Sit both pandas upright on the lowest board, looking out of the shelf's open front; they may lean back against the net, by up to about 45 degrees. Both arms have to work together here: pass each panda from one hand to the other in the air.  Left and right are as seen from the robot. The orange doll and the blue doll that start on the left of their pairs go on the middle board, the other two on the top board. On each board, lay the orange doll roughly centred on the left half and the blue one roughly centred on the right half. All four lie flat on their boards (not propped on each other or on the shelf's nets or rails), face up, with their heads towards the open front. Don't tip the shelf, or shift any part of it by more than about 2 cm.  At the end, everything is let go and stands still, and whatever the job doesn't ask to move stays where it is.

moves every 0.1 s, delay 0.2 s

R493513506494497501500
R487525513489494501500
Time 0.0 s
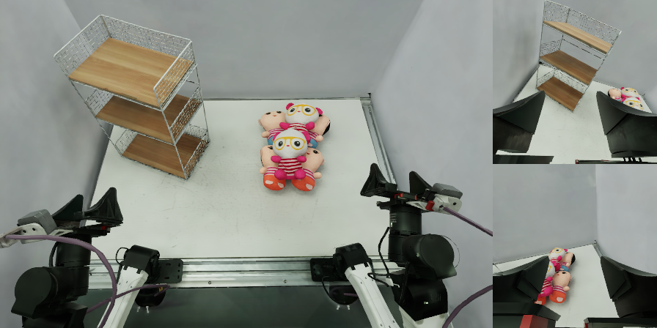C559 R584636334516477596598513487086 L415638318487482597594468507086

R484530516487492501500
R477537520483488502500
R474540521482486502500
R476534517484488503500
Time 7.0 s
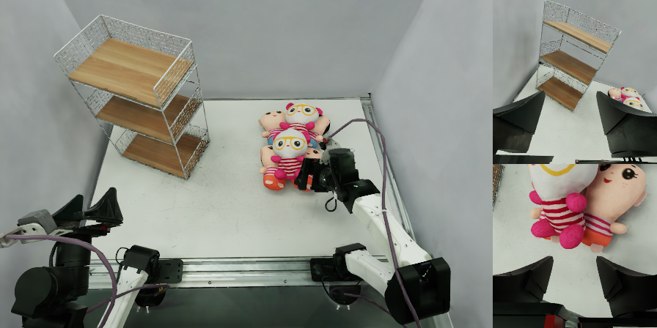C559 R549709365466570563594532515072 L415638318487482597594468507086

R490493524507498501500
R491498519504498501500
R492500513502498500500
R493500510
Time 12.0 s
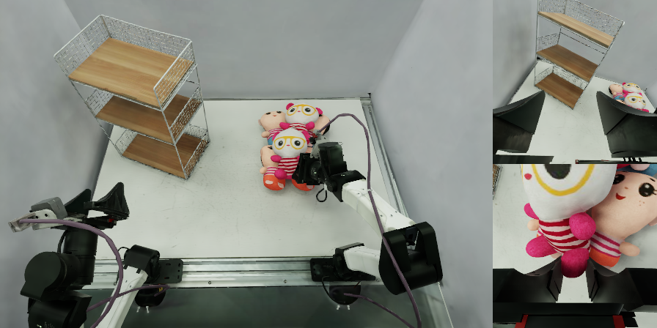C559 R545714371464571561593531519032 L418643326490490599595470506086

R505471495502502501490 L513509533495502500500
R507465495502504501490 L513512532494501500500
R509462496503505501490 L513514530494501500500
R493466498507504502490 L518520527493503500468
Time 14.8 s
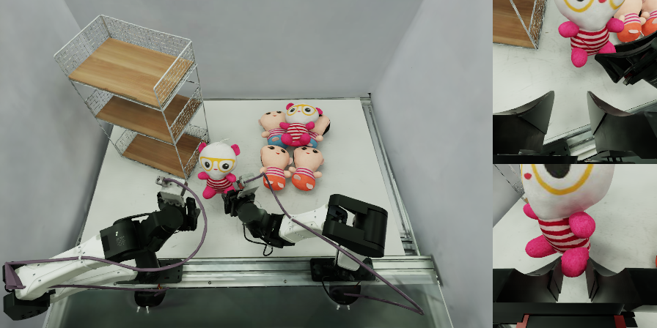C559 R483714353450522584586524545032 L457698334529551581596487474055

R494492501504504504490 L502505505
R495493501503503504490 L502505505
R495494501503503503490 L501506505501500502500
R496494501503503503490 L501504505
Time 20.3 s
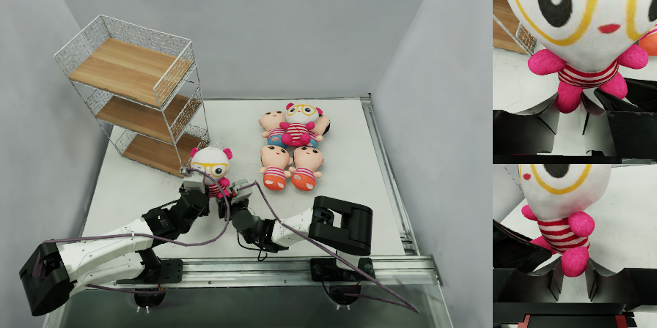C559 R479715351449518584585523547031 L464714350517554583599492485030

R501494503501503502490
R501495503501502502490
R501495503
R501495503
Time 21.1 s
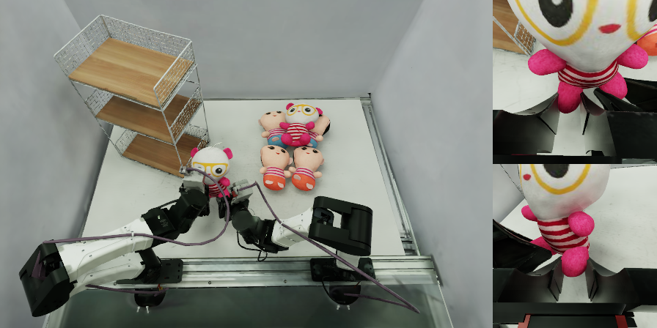C559 R479714351450518585586523546031 L464714350518554582598491485030

R501496503
R501496503
R501496503
R501496503
R501496503
R500496503
R500496503
R500496502
R500496501
R500496502
R500496502
R500496502
R500496501
R500496502
R500496502
R500496501
R499496501500501502524
R499496501500501502524
R500496502500501502522
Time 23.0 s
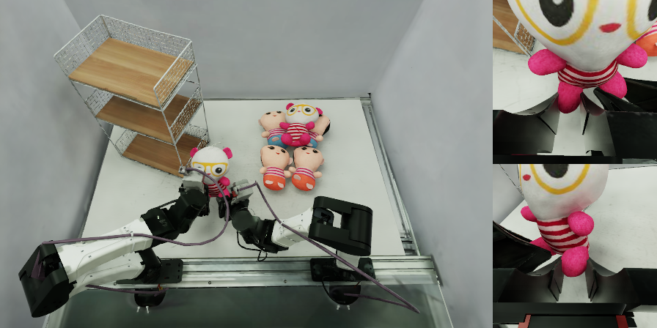C559 R479714351450517585586523546031 L464713350518554582598490485029

R500499500 L500498502
R501503499 L501495504503499499490
R501504499 L501495505503499499490
R501504499 L502495505503499499490
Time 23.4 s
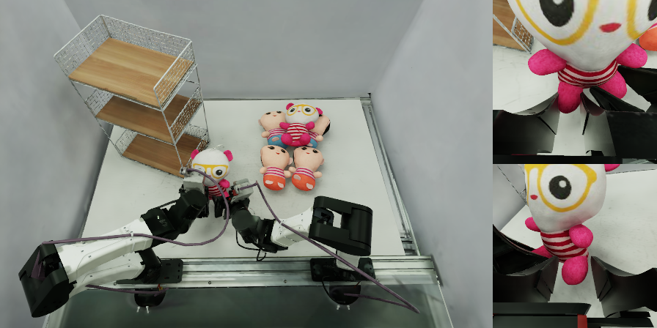C559 R479712352451515586586525544053 L464715349518556581598491484029

R505504492 L501495505503499499490
R508503486 L502495504503499499490
R515501473 L502495505503499499490
R523499463 L502495505503499499490
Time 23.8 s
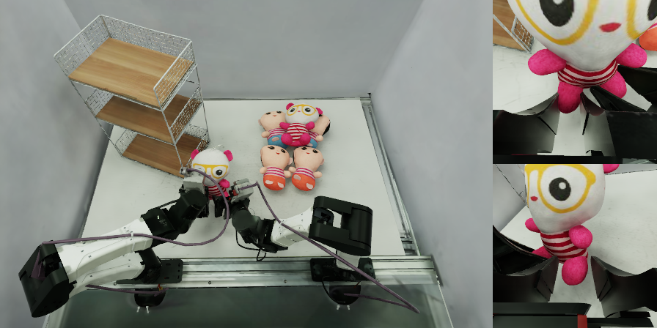C559 R479712352452514587586525544053 L464715349518556581598491484029

R528501461498499497500 L496493503506506500490
R529505466498500496500 L491491502509514501490
R532515480496501493500 L486490500512521501490
R537524489494502489500 L484489500514524501490
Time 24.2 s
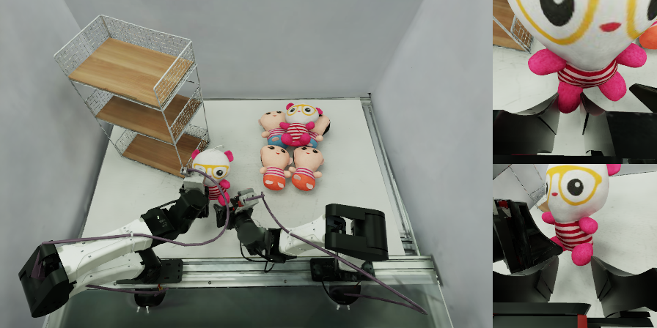C559 R482706340449511585584528547053 L463715348522556580597492479029

R545530498489501484500 L489490499514524502490
R551533500485499480500 L493493498514523503490
R543533500487498482500 L500496499510518503490
R543532507485498482500 L500497499509515502490
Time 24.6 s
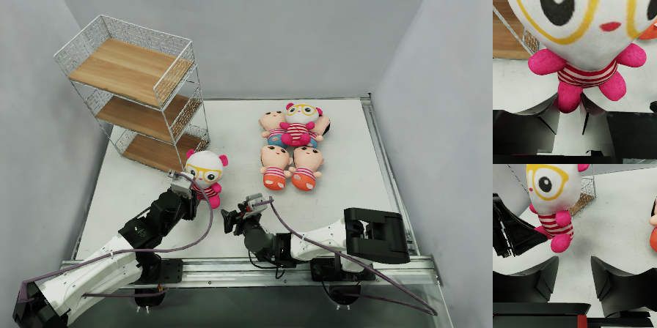C559 R490706339451517586586527544053 L456712348535547581593495463029

R542533511483498482500 L499497499508513502490
R541530512482499484500 L497498500507510501490
R540519515482500487519 L495497500508509500490
R533513513481499490519 L496496500509510500490
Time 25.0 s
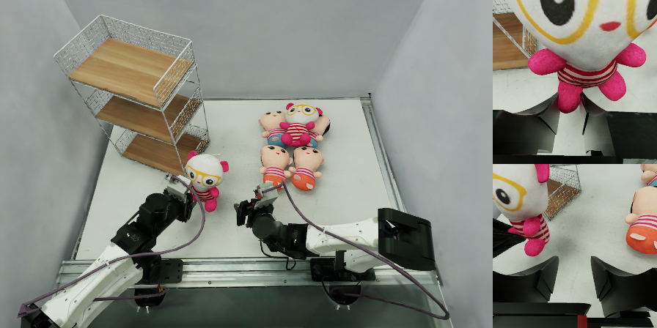C559 R501707346457529586590523537053 L453712347543543579588499453029

R528509513481499491514 L495498500508509500490
R528503516481500493500 L495499500508509500490
R528502514480500494500 L496497499509510500490
R527503512480500494500 L497498499509510500490
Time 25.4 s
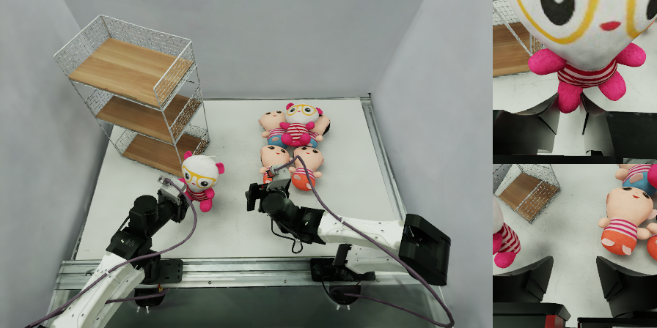C559 R510705354463539584593523530072 L451711347546538580586501449029

R528502512480500495500 L494498500509510500490
R528502510480499495500 L492499501509509499490
R527503510480498495500 L491500501508508499490
R528504510480498495500 L489497502510508499490
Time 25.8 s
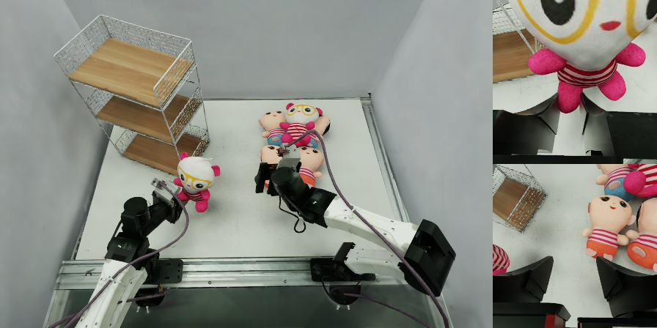C559 R519698364470550581595526519072 L446711348550533580584504446029

R527507510479498495500 L489494503512508500490
R527510509479498495500 L487493505513507500490
R528509509479498496500 L486494506512506500490
R528507509479497497500 L486495506510506500490
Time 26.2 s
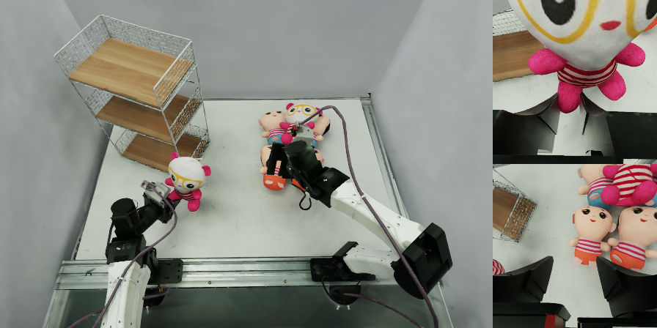C559 R527693373475557578596527511072 L440711349549529582585505448029

R527506508480497498500 L485496507509505500490
R527506508480498499500 L486496507509505501490
R527507507480498500500 L488495506509504501490
R526508507480498500500 L489494506510504502490
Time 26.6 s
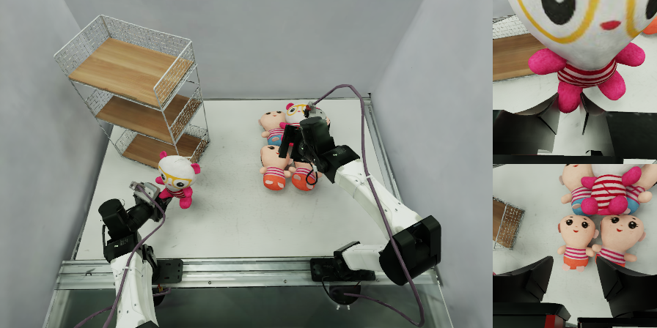C559 R538689383480567572596527502072 L432712351548524585586505450029

R526509509482498501500 L486495507510503502490
R525509510484498502500 L482497508509502502490
R526509511485498503500 L479498509508501502490
R517510505487498503500 L486497507508502502490
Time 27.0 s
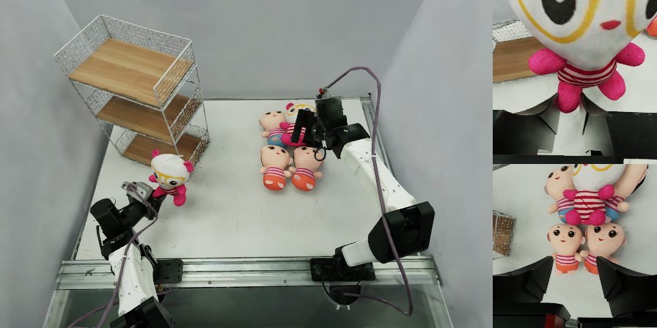C559 R548686392484573566596526495072 L426712353546520586587506451029

R514520505489499503500 L480496510509501503490
R511531505489500503500 L472498513509500503490
R509532504490500503500 L472498513508499503490
R505526502492499503500 L468500516507498502490
